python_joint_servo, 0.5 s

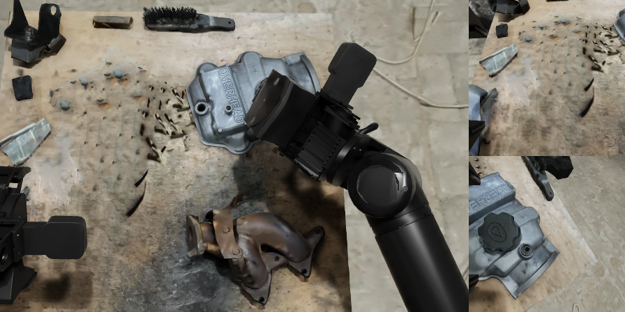R joints -26 -15 41 -82 -92 33 -50, 528 3 124, 50 32 -81, -10 -90 -42, 88. L joints 47 59 -10 -149 -55 65 -51, 264 345 156, 47 14 -87, -85 -19 -49, 88. Camera 183 -5 972, 27 7 -96, 26 -97 0
right.servo_j([-0.462, -0.260, 0.720, -1.434, -1.612, 0.569, -0.880])
right.gripper.move(0.088)
left.servo_j([0.820, 1.022, -0.174, -2.595, -0.952, 1.133, -0.887])
left.gripper.move(0.088)

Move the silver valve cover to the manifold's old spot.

right.servo_j([-0.468, -0.255, 0.724, -1.418, -1.608, 0.564, -0.875])
left.servo_j([0.827, 1.003, -0.169, -2.590, -0.968, 1.113, -0.907])
